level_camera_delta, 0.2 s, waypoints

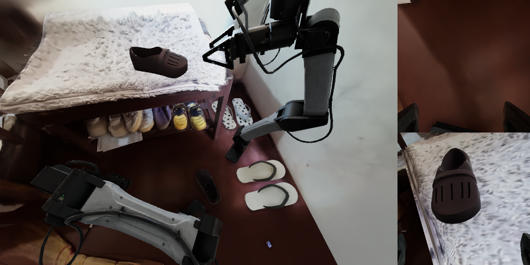R 37 218 395, -94 31 15, 22 20 96, 98. L -262 503 60, -23 97 9, 33 -1 94, 71. Camera 750, 1 86 52, 100 -1 0

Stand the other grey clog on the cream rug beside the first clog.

R487510444522457498501 L500500500500500500501
